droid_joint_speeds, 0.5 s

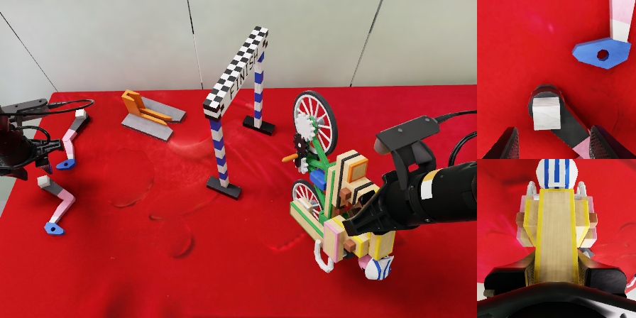R joints 31 62 -51 4 60 4, 205 -176 230, 27 27 -92, -43 89 14, 31. L joints 20 114 -77 7 48 -3, 377 458 75, 4 9 -100, 31 -95 -7, 43. Camera 13 -3 693, 52 3 -85, -1 -100 -4

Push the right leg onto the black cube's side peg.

[0.01, 0.00, 0.00, -0.01, 0.00, 0.02, 1.00, 0.00, 0.01, -0.01, 0.00, 0.01, -0.02, 0.56]
